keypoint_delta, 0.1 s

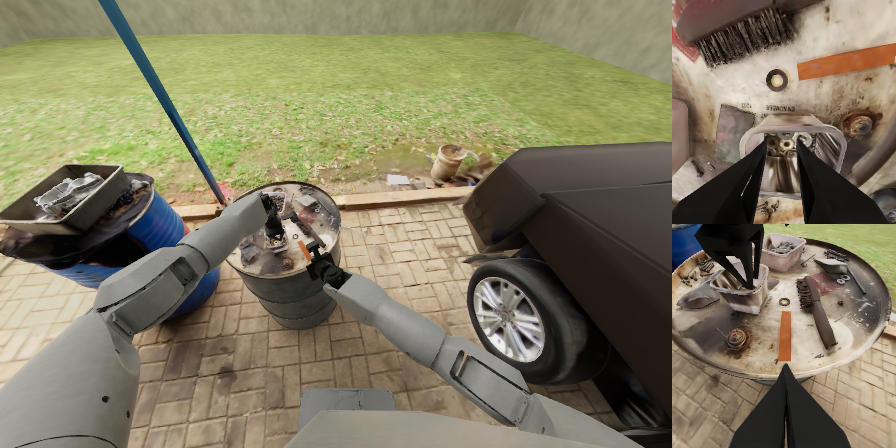R -93 759 425, -44 57 69, 84 -1 54, 0. L -253 760 544, 6 100 4, 34 1 -94, 35. Base. Head 0 51. Camera 815, 0 78 62, 100 0 0

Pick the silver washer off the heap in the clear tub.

L502515497502499493499500501 B500500500
